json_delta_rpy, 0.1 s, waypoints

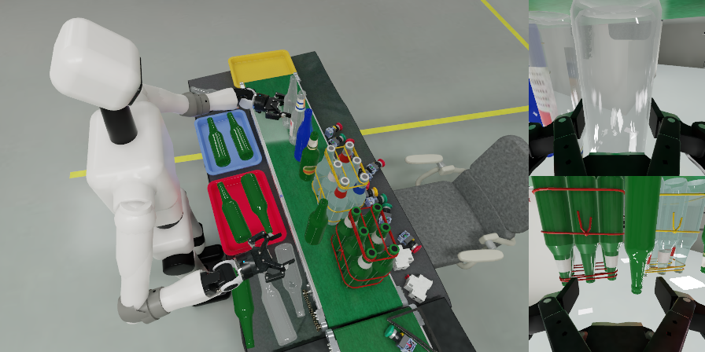R 387 -304 230, 98 20 0, -20 98 0, 88. L 576 309 158, 84 -55 1, 55 84 0, 65. Camera 227 -661 1215, 13 53 -84, 97 -23 0

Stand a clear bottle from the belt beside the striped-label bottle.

{"right": {"position": {"x": -0.3, "y": -0.7, "z": 0.3}, "rotation": {"roll": -0.1, "pitch": 0.1, "yaw": 0.0}, "grip": 1.00}, "left": {"position": {"x": -1.9, "y": -1.9, "z": -5.4}, "rotation": {"roll": 0.2, "pitch": 0.9, "yaw": -0.4}, "grip": 0.91}}
